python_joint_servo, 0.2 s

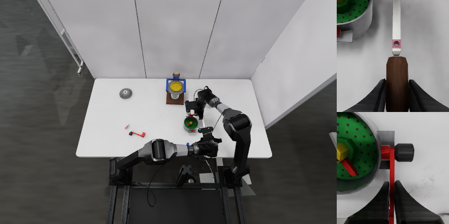R joints 25 119 -85 2 61 -73, 363 -129 69, -1 7 -100, 100 10 -1, 5. L joints -82 134 -108 36 61 -106, 191 -181 76, 51 -13 -85, 10 -97 21, 24. Camera -151 46 1043, 47 0 -88, 2 -100 1
right.servo_j([0.437, 2.075, -1.488, 0.029, 1.067, -1.269])
right.gripper.move(0.005)
left.servo_j([-1.432, 2.335, -1.892, 0.630, 1.062, -1.850])
left.gripper.move(0.024)

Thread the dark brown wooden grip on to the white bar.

right.gripper.move(0.000)
left.servo_j([-1.430, 2.328, -1.878, 0.625, 1.050, -1.854])
left.gripper.move(0.021)
